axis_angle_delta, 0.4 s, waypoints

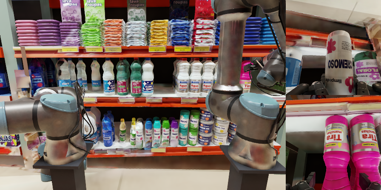R 492 -600 178, 93 -7 -36, 7 100 0, 83. L 424 613 -303, 87 26 -41, -29 96 0, 49. Camera -582 26 279, 97 4 -23, 4 -100 0

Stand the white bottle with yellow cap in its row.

right position: 0.0 0.0 0.0; gripper: 8.4
left position: -0.8 -0.5 -0.1; rotation: 0.02 0.36 0.93 1.8; gripper: 1.0
